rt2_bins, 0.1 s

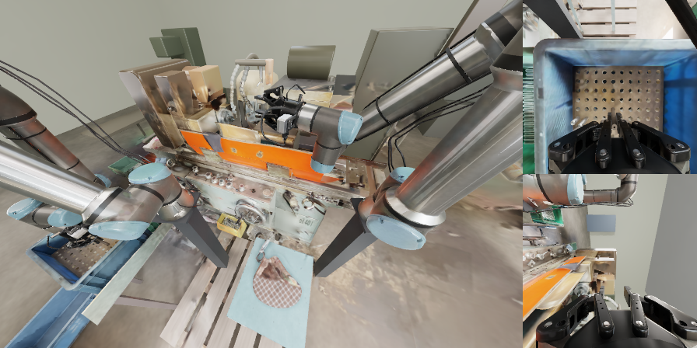R 200 56 687, 58 81 0, 0 0 100, 44. L -117 871 156, 1 1 -100, -95 30 0, 12. Camera -337 0 881, 70 8 -71, 7 -100 -4

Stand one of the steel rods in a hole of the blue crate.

0 128 128 128 128 128 128 128 128 128 127 128 128 128 254
